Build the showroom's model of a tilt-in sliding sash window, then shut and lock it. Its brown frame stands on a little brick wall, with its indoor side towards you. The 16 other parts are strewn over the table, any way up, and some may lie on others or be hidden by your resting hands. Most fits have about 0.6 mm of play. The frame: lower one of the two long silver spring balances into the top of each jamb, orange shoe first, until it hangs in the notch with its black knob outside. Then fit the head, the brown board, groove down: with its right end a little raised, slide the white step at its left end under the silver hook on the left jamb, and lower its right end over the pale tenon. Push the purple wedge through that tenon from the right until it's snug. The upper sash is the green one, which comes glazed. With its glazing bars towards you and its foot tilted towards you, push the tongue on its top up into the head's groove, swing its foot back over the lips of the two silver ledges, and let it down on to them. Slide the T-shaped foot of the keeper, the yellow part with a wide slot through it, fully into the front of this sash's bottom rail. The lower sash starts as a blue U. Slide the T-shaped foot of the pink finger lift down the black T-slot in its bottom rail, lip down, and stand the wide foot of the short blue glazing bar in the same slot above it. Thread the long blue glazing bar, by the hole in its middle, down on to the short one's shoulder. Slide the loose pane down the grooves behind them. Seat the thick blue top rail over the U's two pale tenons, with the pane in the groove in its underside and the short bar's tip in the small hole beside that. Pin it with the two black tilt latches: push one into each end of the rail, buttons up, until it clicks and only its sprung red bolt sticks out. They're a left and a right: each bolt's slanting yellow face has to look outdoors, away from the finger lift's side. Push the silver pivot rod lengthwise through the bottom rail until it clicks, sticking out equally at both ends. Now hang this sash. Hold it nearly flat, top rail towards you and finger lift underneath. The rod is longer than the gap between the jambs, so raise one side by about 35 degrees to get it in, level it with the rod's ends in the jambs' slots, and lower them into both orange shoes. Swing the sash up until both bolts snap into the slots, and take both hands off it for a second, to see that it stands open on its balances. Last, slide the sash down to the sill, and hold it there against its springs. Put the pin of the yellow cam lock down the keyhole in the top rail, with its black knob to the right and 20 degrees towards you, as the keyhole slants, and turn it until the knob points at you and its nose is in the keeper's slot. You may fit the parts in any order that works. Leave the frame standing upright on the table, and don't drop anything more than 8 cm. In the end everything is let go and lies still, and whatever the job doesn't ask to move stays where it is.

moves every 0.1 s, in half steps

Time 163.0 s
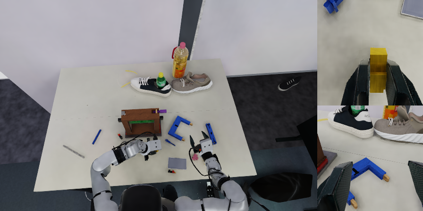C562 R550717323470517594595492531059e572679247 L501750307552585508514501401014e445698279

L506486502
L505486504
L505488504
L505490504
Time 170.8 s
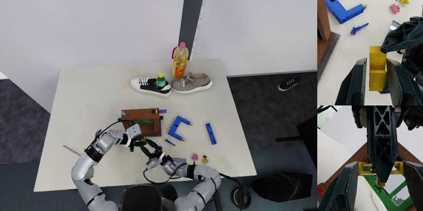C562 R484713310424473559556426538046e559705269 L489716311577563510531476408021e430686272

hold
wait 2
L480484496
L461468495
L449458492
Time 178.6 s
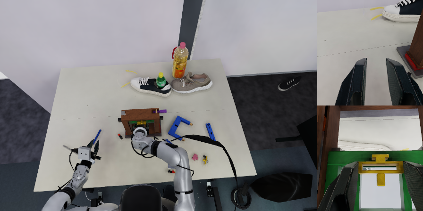C562 R482724338500570571400502498045e520672283 L427720315515520597599503484021e414681237

hold
R500500504
hold
R500502504499502502490
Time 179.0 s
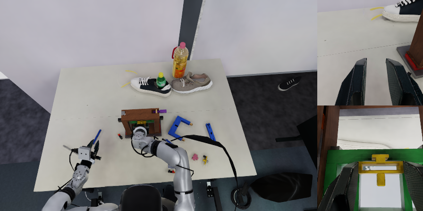C562 R482724338499570572400502498045e520672283 L427720315515520597599503484021e414681237

R499502504
R499502504
R500504504
R502504505
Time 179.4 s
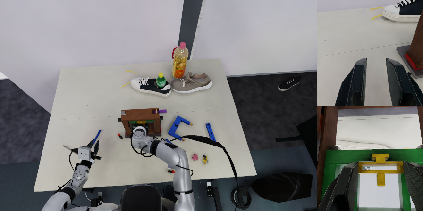C562 R482724338500570571400501498045e519673283 L427720315515520597599503484021e414681237

R501504507
R503502510
R504502512
R502502512
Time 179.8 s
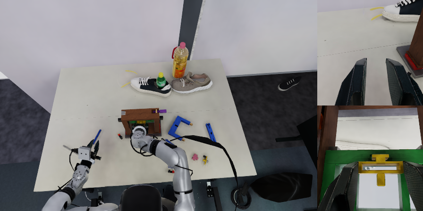C562 R481724339500571570400502498046e519673283 L427720315515520597599503484021e414681237

R503502510
R505502509
R505502509
R505502509
R505504509
R505502509
R505502509
R505502509
R505502509
R505502509
R505502509
R505502509
R504502506
R505502504
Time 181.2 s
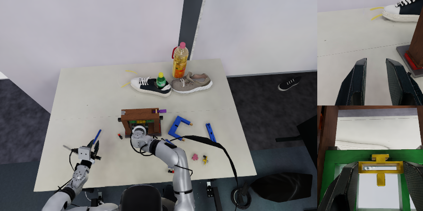C562 R481724339500571570400502498046e518673283 L427720315515520597599503484021e414681237

R506504502
R504504500
R505502498
R506502496
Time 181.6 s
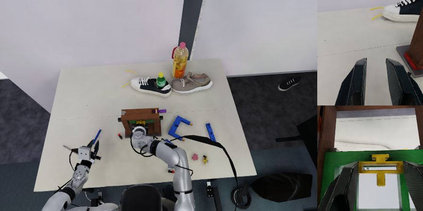C562 R481724338499571571400500498046e519673283 L427720315515520597599503484021e414681237

R507502499
R506500502
R505498504
R504496506
R506496507
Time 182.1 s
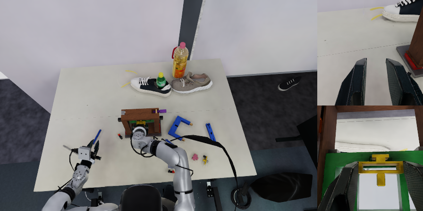C562 R481724338499571571400500498046e519673283 L427720315515520597599503484021e414681237

R507498505
R506502502
R506504502
R503504503
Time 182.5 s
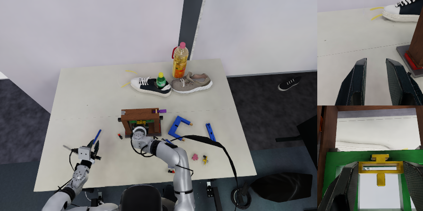C562 R481724338499570571400500498046e519673283 L427720315515520597599503484021e414681237

R503504503
R503504503
R501504503
R502502501
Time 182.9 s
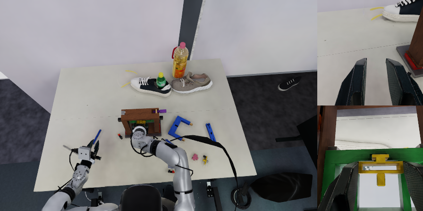C562 R481724339499570571400500498046e519673283 L427720315515520597599503484021e414681237

R504502501
R504502501
R504502501
R505504504
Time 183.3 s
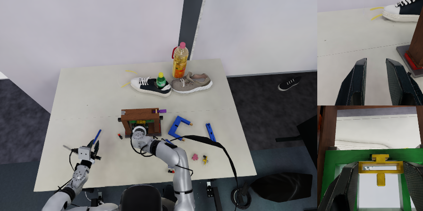C562 R481724339499570571400500498046e519673283 L427720315515520597599503484021e414681237

R505504504
R504504506
R505504509
R505504509
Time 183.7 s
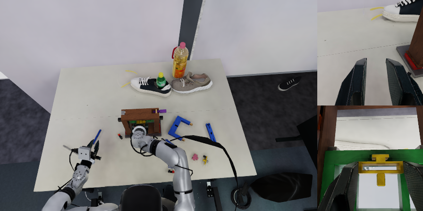C562 R481724339499571571400501498046e519673283 L427720315515520597599503484021e414681237

R505502509
R505502509
R505504509
R505504509
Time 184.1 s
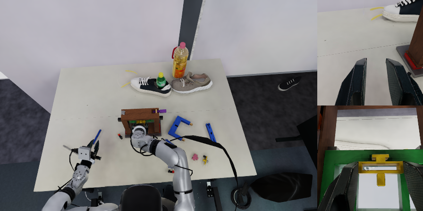C562 R481724339499571571400502497046e518673283 L427720315515520597599503484021e414681237

R506502507
R506502507
R506504507
R506504507
R506502507
R506502507
R506504507
R506504507
R506502500
R507504494
R505504487
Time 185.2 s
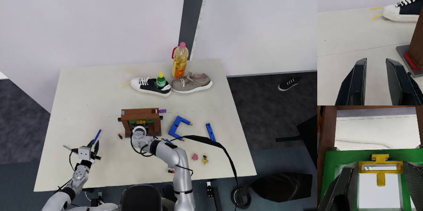C562 R481724339499570571400500498046e519673283 L427720315515520597599503484021e414681237

R505504483
R505502483
R504498484
R501498487
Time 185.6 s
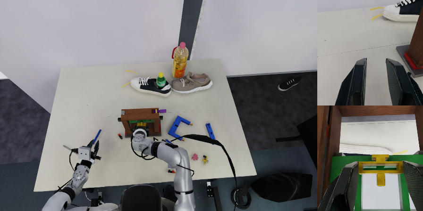C562 R482725335499571571400501498046e520672283 L427720315515520597599503484021e414681237

R500498494
hold
R499496504
R499496508
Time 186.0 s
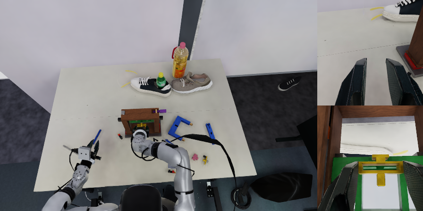C562 R482725335500571571400501499046e520672283 L427720315515520597599503484021e414681237

R499496513
R497498512
R498500506
hold
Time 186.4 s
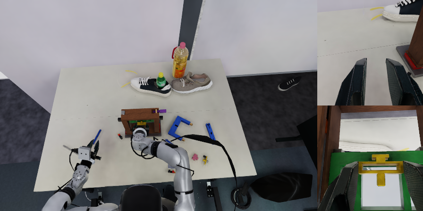C562 R482724337500570571400501499046e520672283 L427720315515520597599503484021e414681237

hold
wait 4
R499504504506500500490
R498504506515502500490
R498500506513502501490
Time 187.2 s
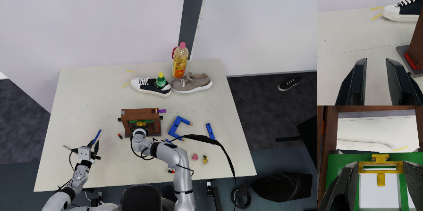C562 R481724337499567574400500498046e520673284 L427720315515520597599503484021e414681237

R500498504509502499490
R503500503
R506500502
R504500501
